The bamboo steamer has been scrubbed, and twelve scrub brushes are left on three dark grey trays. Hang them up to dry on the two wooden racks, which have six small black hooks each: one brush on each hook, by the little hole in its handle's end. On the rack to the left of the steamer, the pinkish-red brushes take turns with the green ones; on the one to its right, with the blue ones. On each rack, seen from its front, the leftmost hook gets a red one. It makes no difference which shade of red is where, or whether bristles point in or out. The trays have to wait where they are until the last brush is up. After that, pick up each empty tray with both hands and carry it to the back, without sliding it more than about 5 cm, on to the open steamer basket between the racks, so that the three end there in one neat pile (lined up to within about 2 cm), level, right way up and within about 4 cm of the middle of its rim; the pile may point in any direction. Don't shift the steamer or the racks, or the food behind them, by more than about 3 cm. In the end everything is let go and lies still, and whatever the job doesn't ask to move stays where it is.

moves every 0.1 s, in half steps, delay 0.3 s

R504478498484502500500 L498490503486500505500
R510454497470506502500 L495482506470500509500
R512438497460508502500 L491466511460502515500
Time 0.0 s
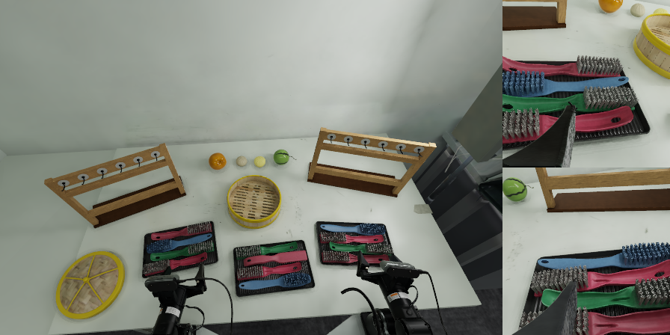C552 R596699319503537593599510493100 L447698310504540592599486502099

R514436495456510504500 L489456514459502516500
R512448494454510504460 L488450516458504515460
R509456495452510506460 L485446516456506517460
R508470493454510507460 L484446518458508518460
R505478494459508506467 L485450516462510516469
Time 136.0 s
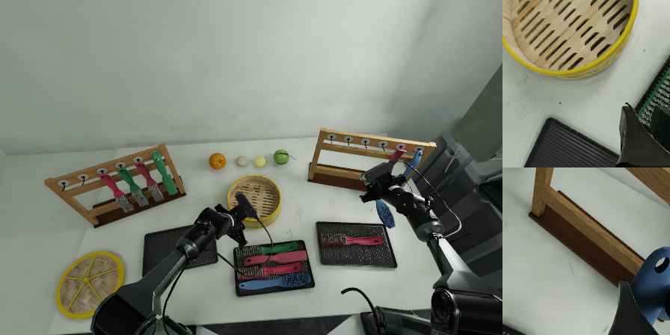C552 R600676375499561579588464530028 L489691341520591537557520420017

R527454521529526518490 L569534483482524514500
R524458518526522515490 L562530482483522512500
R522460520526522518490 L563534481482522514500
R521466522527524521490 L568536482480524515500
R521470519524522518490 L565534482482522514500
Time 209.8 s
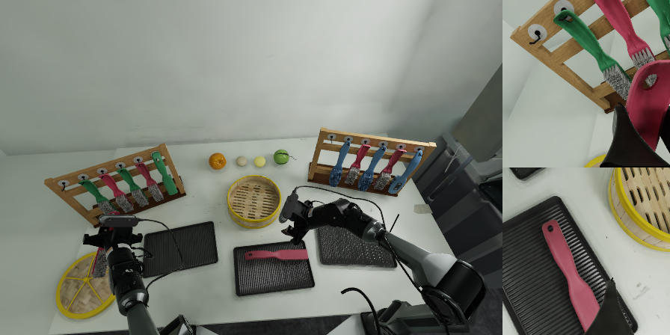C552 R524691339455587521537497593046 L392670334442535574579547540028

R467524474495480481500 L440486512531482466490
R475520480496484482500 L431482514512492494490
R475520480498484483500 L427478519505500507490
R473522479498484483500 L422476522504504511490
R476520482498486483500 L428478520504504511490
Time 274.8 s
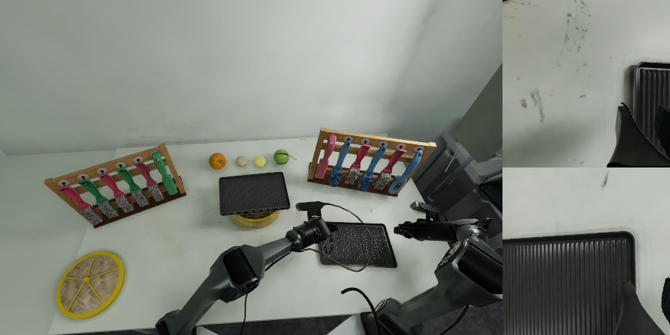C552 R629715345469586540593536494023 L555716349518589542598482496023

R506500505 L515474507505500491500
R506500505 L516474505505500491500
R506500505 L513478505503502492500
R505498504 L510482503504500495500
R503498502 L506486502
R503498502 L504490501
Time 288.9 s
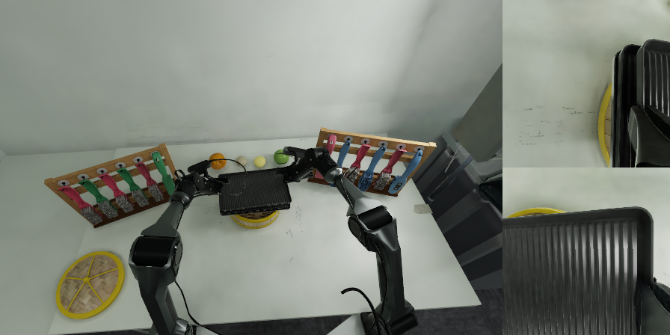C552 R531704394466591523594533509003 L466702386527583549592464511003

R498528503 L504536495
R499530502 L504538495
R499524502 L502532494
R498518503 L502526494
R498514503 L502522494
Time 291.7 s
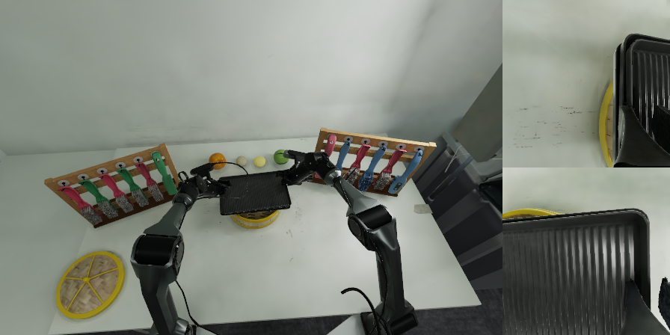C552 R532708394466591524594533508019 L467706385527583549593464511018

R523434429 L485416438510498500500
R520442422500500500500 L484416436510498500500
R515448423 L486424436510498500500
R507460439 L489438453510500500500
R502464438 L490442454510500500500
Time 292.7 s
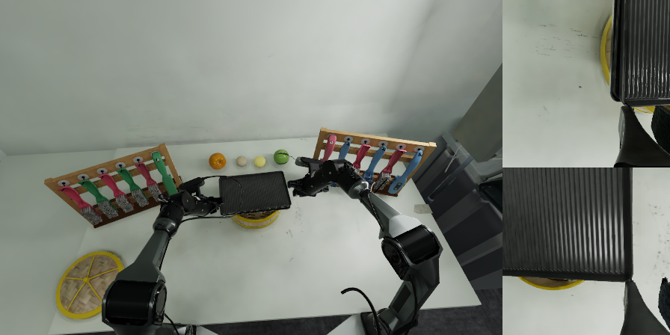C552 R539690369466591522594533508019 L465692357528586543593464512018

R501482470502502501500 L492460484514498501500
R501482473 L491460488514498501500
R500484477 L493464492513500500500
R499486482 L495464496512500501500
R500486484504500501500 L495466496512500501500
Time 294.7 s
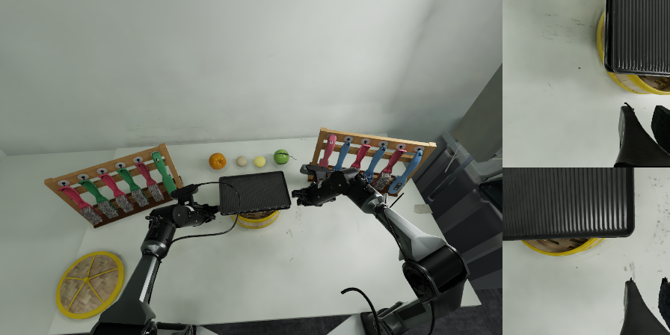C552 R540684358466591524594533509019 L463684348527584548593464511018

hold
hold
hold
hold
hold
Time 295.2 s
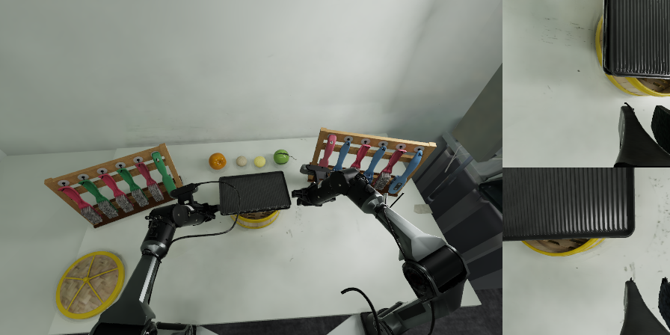C552 R540684358466591524594533509019 L463683348527583548593464510018

hold
hold
hold
hold
hold
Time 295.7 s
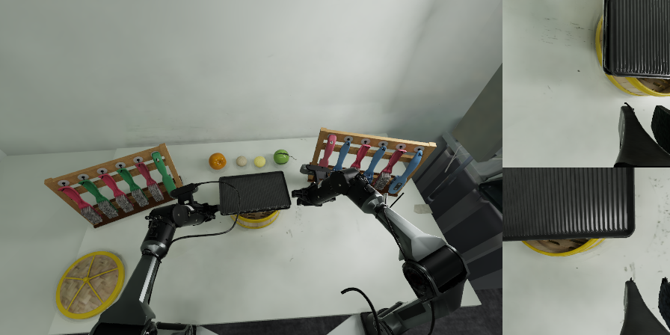C552 R540684358466591524594533509019 L463683348527583548593464510018

hold
hold
hold
hold
hold
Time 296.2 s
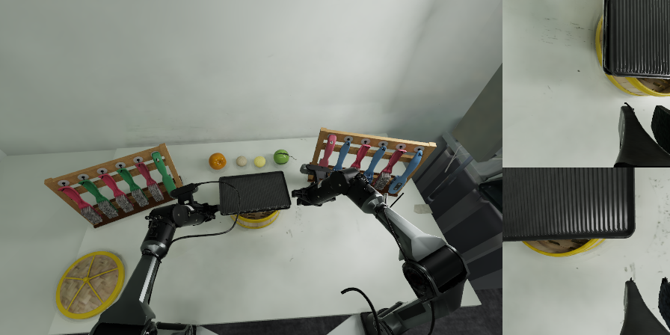C552 R540684358466591524594533509019 L463683348527583548593464510018

done
